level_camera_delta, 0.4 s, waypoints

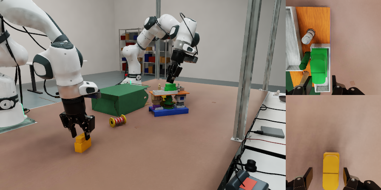R -242 343 722, 5 98 17, 94 1 -35, 59. L 154 195 1129, -30 95 -10, 29 -1 -96, 39. Camera 397, 0 24 97, 100 0 0

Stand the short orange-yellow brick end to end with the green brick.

R504504497498501500501 L512460542501500501521
